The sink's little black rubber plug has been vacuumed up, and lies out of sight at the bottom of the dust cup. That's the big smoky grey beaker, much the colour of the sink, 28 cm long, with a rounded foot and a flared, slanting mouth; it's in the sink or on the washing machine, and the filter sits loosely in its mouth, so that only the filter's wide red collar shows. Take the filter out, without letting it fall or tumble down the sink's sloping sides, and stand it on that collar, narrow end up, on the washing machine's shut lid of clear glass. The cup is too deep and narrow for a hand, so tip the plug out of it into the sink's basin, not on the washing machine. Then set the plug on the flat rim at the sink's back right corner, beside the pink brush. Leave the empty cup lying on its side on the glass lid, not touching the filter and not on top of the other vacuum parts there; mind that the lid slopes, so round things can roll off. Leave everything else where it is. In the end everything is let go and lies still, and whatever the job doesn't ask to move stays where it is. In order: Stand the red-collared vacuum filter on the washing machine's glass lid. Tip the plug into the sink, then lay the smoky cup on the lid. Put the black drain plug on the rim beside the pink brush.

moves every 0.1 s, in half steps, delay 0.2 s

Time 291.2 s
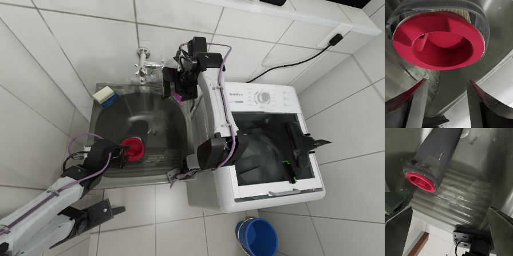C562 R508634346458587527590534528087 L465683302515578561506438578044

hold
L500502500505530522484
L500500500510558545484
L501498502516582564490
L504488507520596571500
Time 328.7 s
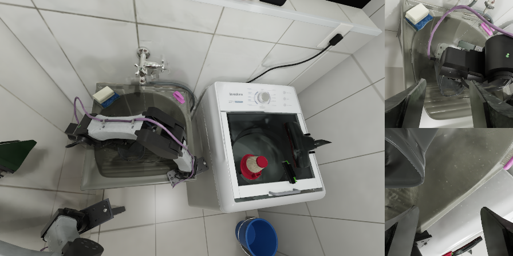C562 R471673321527580554512442580072 L415613286521525594589455492049

R503514476488488476500
R506512479488490476500
R510512478490490474500
R508512479490490474500
R510512478490490474500
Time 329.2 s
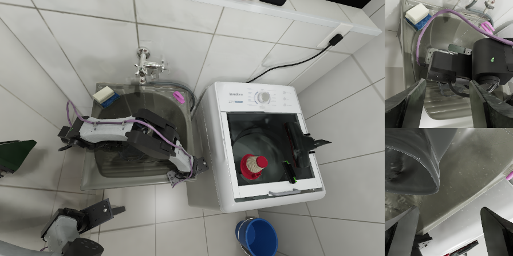C562 R466676319526582552508445583072 L415613286521525594589455492049

R519508479490490474500
R524504482492492475500
R526502483492494475500
R527500485494494475500
R527500485494494475500
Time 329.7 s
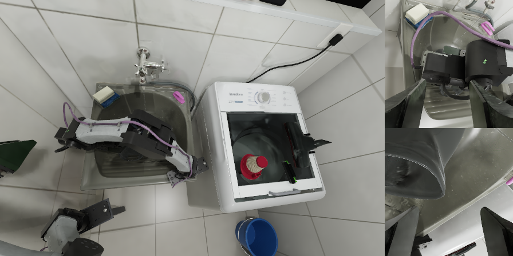C562 R463678318525583550505447585072 L415613286521525594589455492049

R527502485494494475500
R527502487495494478500
R522498491495496485500
R518494497497498490500
R512496498498500494500
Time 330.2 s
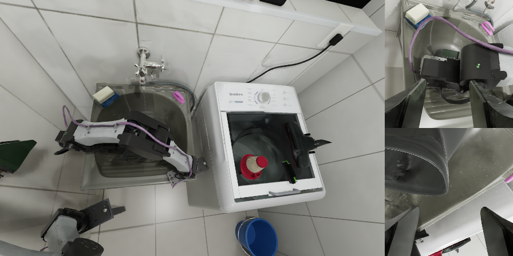C562 R465679317530582550500448586072 L415613286521525594589455492049

R508498500
R504498501
hold
hold
R506524513502500499468
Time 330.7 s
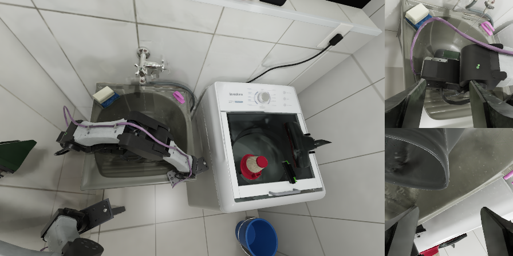C562 R466678317532581549497449586072 L415613286521525594589455492049

R510544524501500497468
R510558532504500499481
R499548532
R494546533506500505500
R492540534506500506500
